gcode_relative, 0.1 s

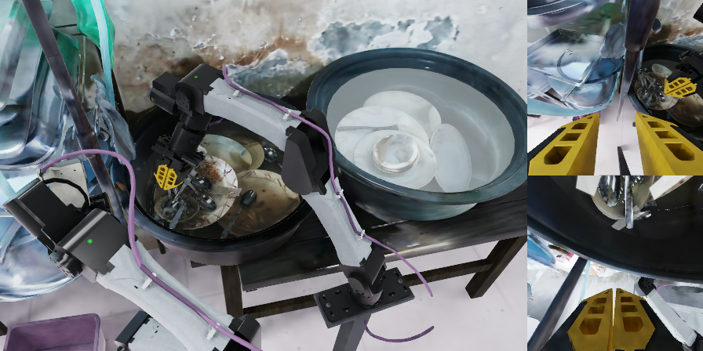R 280 128 218, -28 56 -78, -67 -70 -25, 0. L 189 274 312, 84 1 -55, 2 -100 2, 39. Camera -362 129 945, 62 -21 -76, -32 -95 0

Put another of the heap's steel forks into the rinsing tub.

T1 G91 G1 X0.3 Y0.1 Z2.3 A0.2 B-0.3 C0.1 S0.0
T2 G91 G1 X0.0 Y0.0 Z0.0 A0.0 B0.0 C0.0 S40.0
